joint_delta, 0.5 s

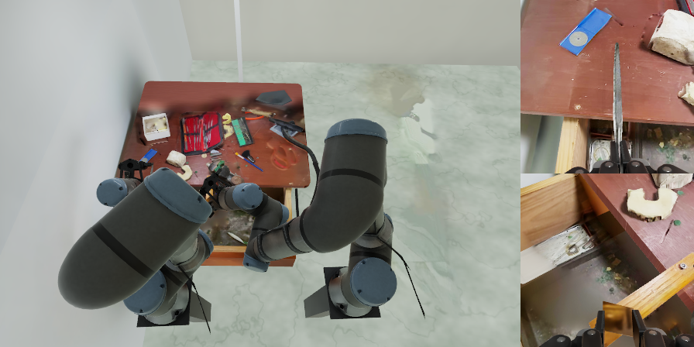R joints -17 -114 -134 12 81 13, 327 173 25, 31 48 -82, 84 -54 0, 27. L joints -41 -81 -158 -12 70 43, 377 400 45, 47 2 -88, 5 -100 0, 5. Camera -112 18 1021, 49 -3 -87, -4 -100 2

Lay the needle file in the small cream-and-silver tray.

R500499499496500500473 L538649508330486538495
